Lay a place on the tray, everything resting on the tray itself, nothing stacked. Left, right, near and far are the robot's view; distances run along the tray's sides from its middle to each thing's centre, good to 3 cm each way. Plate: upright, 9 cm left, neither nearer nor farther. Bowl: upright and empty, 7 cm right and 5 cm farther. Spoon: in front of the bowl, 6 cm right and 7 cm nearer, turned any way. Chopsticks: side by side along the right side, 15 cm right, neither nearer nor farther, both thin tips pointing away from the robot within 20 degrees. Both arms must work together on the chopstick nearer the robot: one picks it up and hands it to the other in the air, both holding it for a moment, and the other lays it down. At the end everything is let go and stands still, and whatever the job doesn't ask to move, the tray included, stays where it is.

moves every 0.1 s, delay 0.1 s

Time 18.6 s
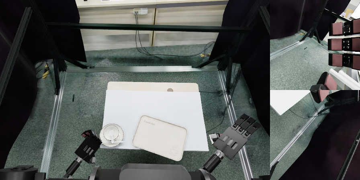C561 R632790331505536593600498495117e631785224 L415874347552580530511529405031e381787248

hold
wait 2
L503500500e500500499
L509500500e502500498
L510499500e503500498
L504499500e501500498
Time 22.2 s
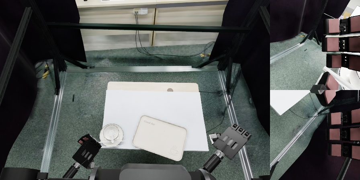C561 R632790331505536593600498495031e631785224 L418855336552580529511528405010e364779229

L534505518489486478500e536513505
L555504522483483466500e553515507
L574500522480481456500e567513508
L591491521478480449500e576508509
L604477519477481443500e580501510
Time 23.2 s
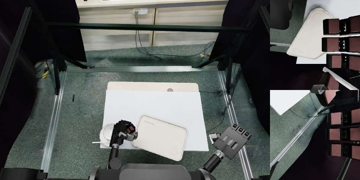C561 R632790331505536593600498495031e631785224 L503831351579464550496416446010e428779234

L528468507495496480500e522489502
L510489502498499494500e508496501
L502498500
hold
hold
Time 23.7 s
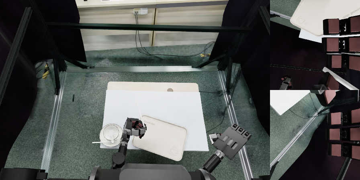C561 R632790331505536593600498495031e630786225 L514819353565450557477415452010e438775235

hold
R493504506499499501500e496501503
R473516521496494504500e486504513
R447529539492489508500e474506524
R421535552490484511500e462506534
R396534558490479515500e454503540
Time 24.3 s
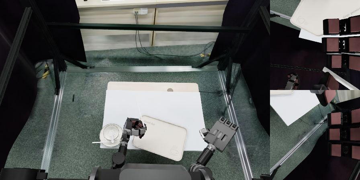C561 R614800344489544589599507508031e622787233 L514819353565450557477415453010e438775235

R376526556491476518500e450498544
R362513548492474520500e448492545
R357497536493474521500e448487542
R364482523495476520500e453483537
R382474510497479518500e461483529
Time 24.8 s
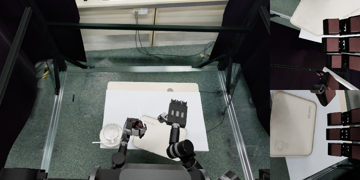C561 R543809372434541563575545549031e597784256 L514819353565450557477415453010e438775235

R411474502498484514500e471486520
R449482499499491508500e484491511
R483493500500497503500e495497503
R498499500
hold
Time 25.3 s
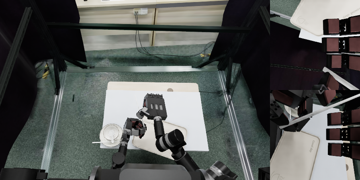C561 R511800375417528547554558561031e585778265 L514819353565450557477415453010e438775234

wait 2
R497509499e500500499
R491525497502500500500e498500495
R490527495e497500494
R495513496e499500497
R499502499
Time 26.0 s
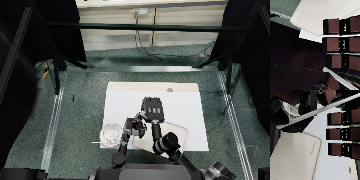C561 R508808374417528548554557562031e585778264 L514819353565450557477415453010e438775234

hold
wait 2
R500500500500499501482
R500500500500499501482
hold
hold
